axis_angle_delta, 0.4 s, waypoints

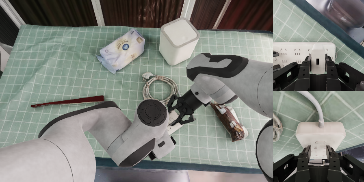R 420 -151 50, -41 62 -67, -83 -55 0, 34. L 324 -56 96, 0 0 -100, -56 83 0, 24. Camera 182 -33 863, 41 3 -91, 2 -100 -2

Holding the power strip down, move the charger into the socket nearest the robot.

right position: -0.1 -0.1 -0.6; rotation: -0.90 -0.40 0.16 0.4; gripper: 3.4
left position: -0.7 0.9 -0.1; rotation: 0.29 0.13 -0.95 0.1; gripper: 0.0
